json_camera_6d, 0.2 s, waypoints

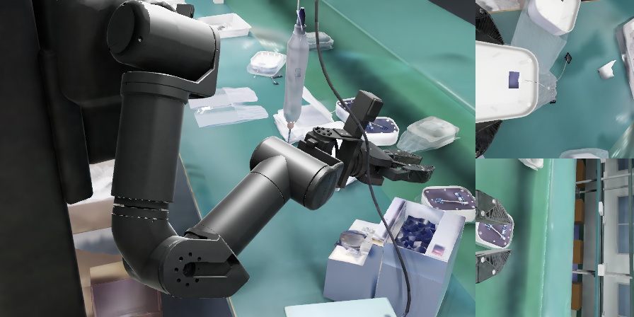R 352 19 1133, 88 7 47, 38 48 -79, 34. L -141 -257 1785, 11 27 96, 99 8 -13, 90. Camera 754, 0 -86 -51
{"right": {"position": [0.352, 0.019, 1.133], "rotation": [0.282, -0.876, -0.392, 0.380, 0.477, -0.792], "gripper": 0.034}, "left": {"position": [-0.141, -0.257, 1.785], "rotation": [0.114, -0.960, 0.256, 0.988, 0.082, -0.133], "gripper": 0.090}}

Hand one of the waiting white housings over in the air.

{"right": {"position": [0.352, 0.019, 1.132], "rotation": [0.284, -0.876, -0.391, 0.378, 0.477, -0.794], "gripper": 0.034}, "left": {"position": [-0.113, -0.247, 1.741], "rotation": [0.236, -0.947, 0.219, 0.946, 0.172, -0.273], "gripper": 0.077}}
